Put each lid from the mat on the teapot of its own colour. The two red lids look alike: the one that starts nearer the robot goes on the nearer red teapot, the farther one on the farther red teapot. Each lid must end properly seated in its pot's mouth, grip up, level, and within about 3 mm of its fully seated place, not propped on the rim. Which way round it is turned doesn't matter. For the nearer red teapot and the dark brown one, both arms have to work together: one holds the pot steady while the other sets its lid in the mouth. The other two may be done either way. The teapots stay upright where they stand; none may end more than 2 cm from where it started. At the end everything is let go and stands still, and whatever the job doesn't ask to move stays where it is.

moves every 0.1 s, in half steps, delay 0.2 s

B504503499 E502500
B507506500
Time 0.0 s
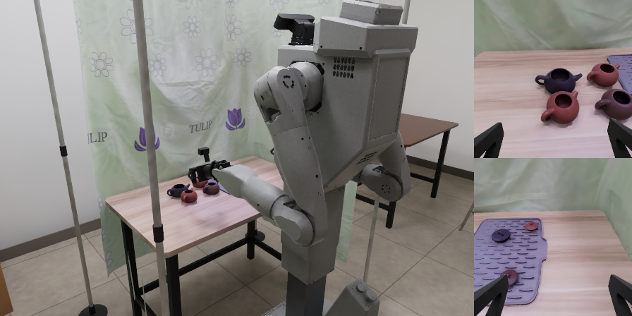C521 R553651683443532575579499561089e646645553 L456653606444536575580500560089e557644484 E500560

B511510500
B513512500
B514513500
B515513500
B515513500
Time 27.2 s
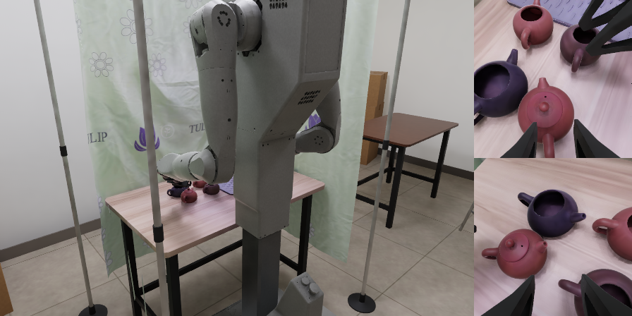C521 R462677649425564516536519592041e584605579 L444677630530566569591500459031e488605510 E500560

R603504546500528503500 L550498566499524502500
R603506546500528503500 L537504554499522502500
R600512546500528503500 L522506537499516502500
R596514543500528503500 L515506527498512499500
R586516538500528500500 L508500516500506500500
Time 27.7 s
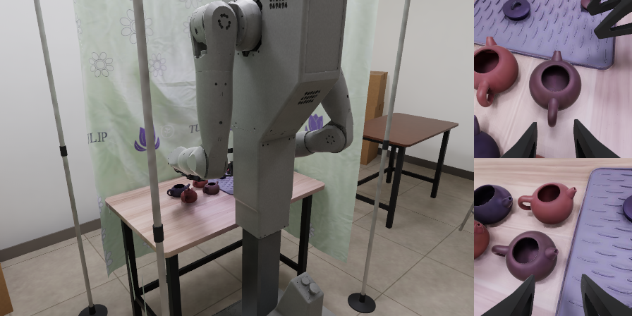C521 R488678664430562535557519580041e593601570 L459678645544568559580500440031e483607521 E500560

R577518534499528502500 L504498508
R562516527500526503500 L505494504
R556516525500524503500 L506496502
R540518523499512502500 L505496504
R527522523 L506496502
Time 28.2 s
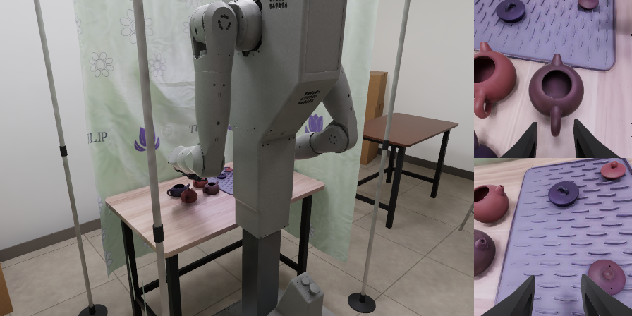C521 R508682675439560552574519565041e595600566 L459679647546569557578500437031e481607525 E500560

R514516521 L504496501
R511506528 L502496501
R504498521
R500494510
R500496503
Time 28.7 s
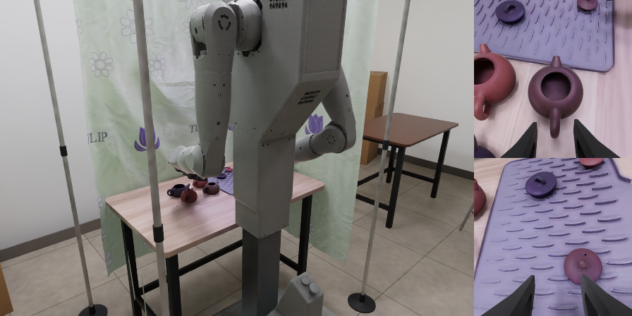C521 R513687678441561553576519562041e594601567 L460679648546568557578500437031e481607525 E500560

R500496503
R502496501
R502496501
R500496503
R502496501
R502496501
R502496501
hold
R500496500
hold
R500496500
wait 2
R499510514500500500492 L503510502
R498522526500500500492 L504524505498502499500
R496526538500502500494 L505538506
R494520541 L502538511500502500500
R494514531 L500530510
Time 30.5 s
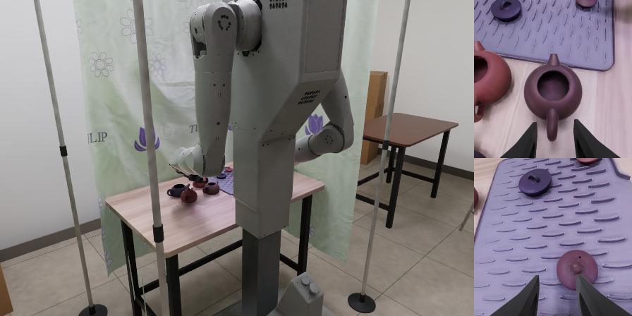C521 R514691681441561553576520562033e592602571 L461682648547568556577499436031e481607526 E500560

R495510519 L501526506500502500500
R499504512 L500520503
R498502506 L498514503500502500500
R499498504500500500490 L498504503
R498496503500500500490 L498498503
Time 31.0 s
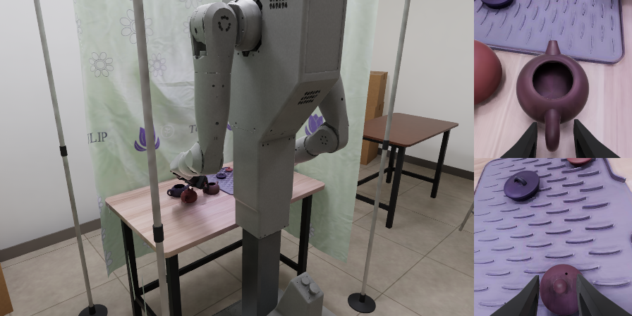C521 R513695686441560554576520561033e589603576 L462690649548568555576499435031e480607531 E500560

R498496503500500500495
hold
hold
hold
R500498500500500500485 L499496502502500501475
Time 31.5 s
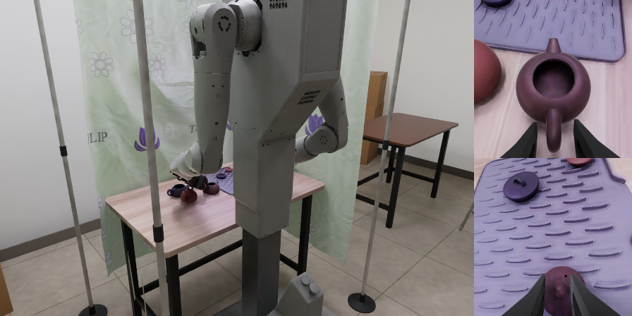C521 R513695687441560554576520561022e589603577 L461691649548568555576499435031e479607532 E500560

R501498498500500500485 L500498500500500500475
R500498500500500500494 L500498500500500500488
L500498500500500500494
R500496500 L500498500500500500494
L500498500500500500494
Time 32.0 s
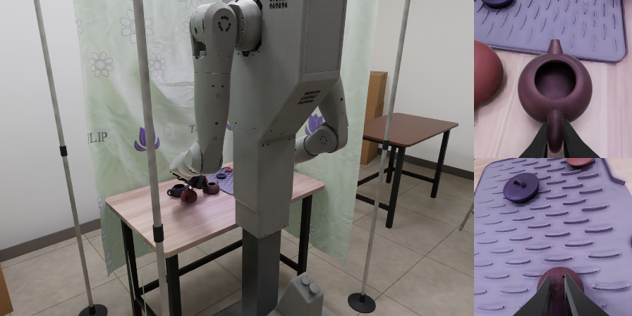C521 R513694687441560554576520561012e589603576 L461691649548568555576499435013e479607532 E500560

R498478499
R498460499
R478434483501488498490
R465426461498478496490
R445430440496470495490
R433438433495470496490
R428464433497472498490
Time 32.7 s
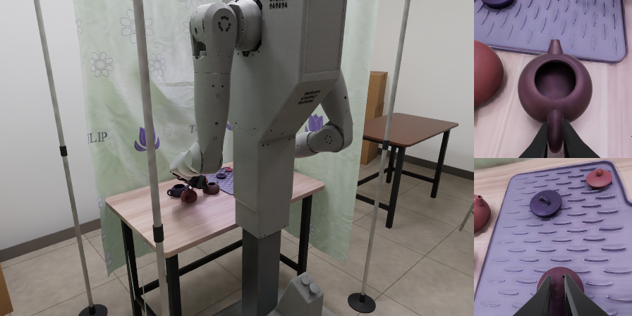C521 R507682683437561548570520568012e594602575 L461691650548568555576500435013e479607532 E500560

R429484435498472496490
R435500440496474495490
R438498450497476498490
R444496465500480497490
R452498471500482497490
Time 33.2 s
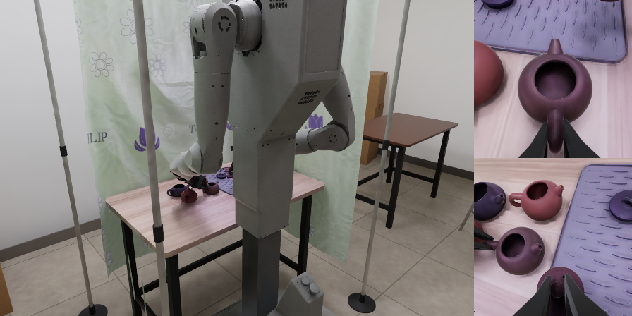C521 R489677666429565528552521583012e596602576 L461691650548568555576500435013e479607532 E500560

R458502476500490500490
R464506485 L500496500
R473506489
R473502489
R482498494 L500496500
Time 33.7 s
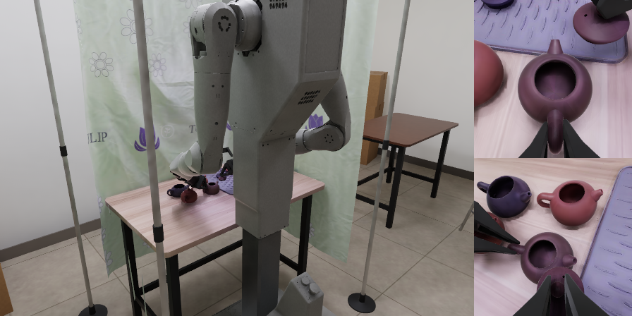C521 R479678660428566521544521588012e593603580 L461691650548568555576500435013e479607532 E500560

R492494501 L500496500
R499496502 L500496500
L500496500
L500496500
L499496502
L500496500
L500496500
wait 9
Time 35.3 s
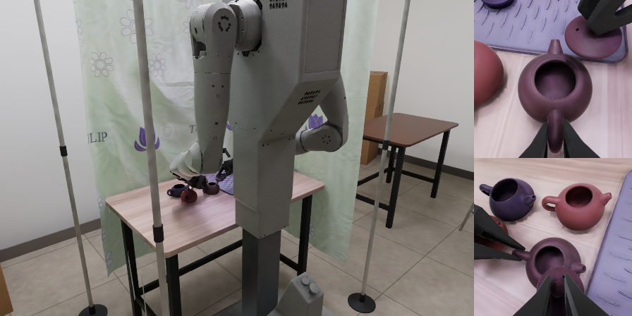C521 R476678659428566521544520588012e591604579 L461691650548568555576500435013e479607532 E500560

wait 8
R486502499
R474506498
R464508498
R462504501
R474498505
R479500504
R482504501
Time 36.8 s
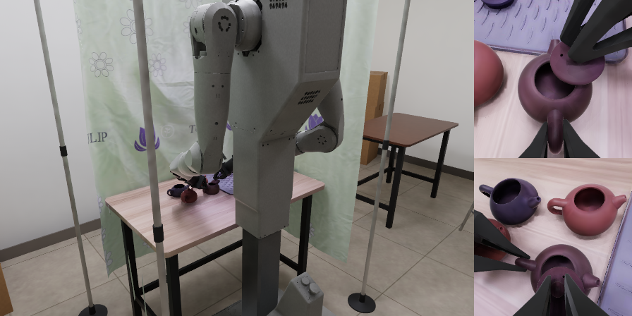C521 R471681658428566520543521588012e586605580 L461691650548568555576500435013e479607532 E500560

R482504501
R484502501
R489506504
R495508504
R496508502
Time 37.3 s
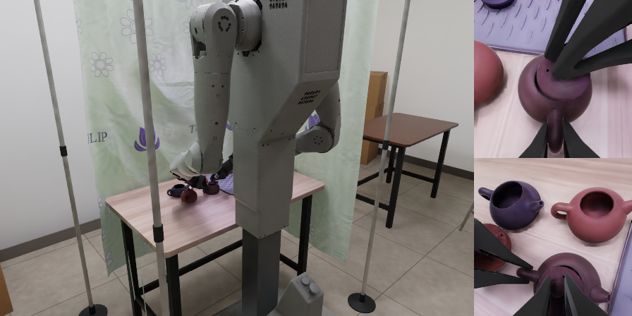C521 R467683658427566521543521588012e583605581 L461691650548568555576500435013e479607532 E500560

R499508502
R500506500
hold
hold
hold
